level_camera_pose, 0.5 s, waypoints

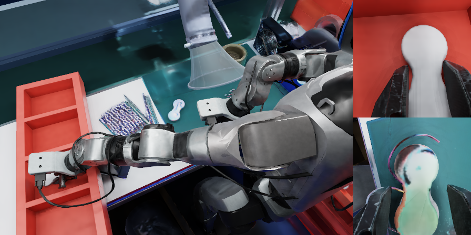R 92 583 329, -46 89 -8, -18 0 98, 43. L -318 620 211, -71 70 -7, -20 -10 97, 24. Camera 642, 0 84 54, 100 0 0
R523646332454589492482500598043 L421655303429570493480490597024

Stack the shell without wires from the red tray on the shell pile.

R536638337446584492488502599044 L421655303429570492480490597000
